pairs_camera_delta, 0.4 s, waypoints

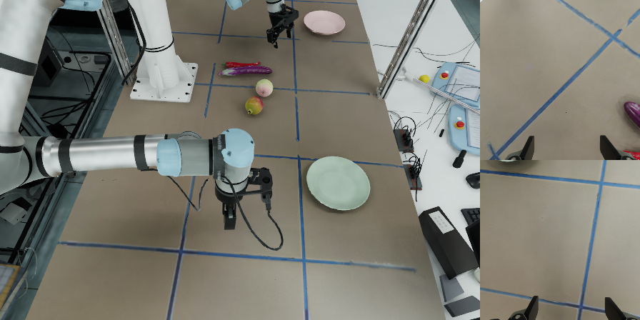R -36 141 878, -9 55 83, 6 84 -54, 88. L 206 -562 1503, 26 59 77, -74 63 -23, 87. Camera 1001, 1 -58 -82

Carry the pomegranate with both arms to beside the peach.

L: position x=-113 y=+155 z=-121 rotation rx=-11.2 ry=+4.5 rz=+3.3 grip=+1
